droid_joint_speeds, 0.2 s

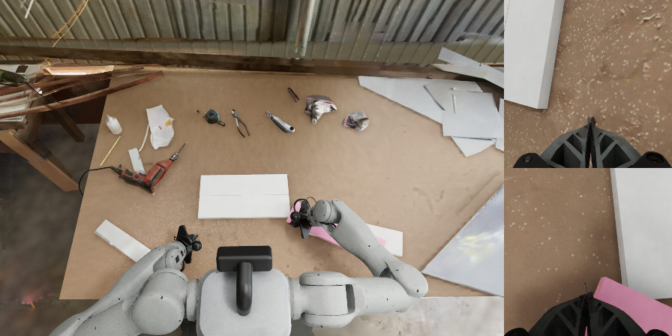R joints -78 -23 53 -109 4 21 54, 342 -190 47, 15 43 -89, 99 -6 14, 0. L joints 135 -30 -87 -131 20 27 -21, 293 208 44, 58 -25 -78, -82 -17 -55, 0. Camera -91 -15 1292, 49 -1 -87, -1 -100 1

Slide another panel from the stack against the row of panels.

[-0.04, 0.14, 0.07, -0.10, 0.12, 0.01, -0.01, 1.00, -0.03, 0.03, -0.03, -0.13, -0.02, 0.13, -0.08, 1.00]
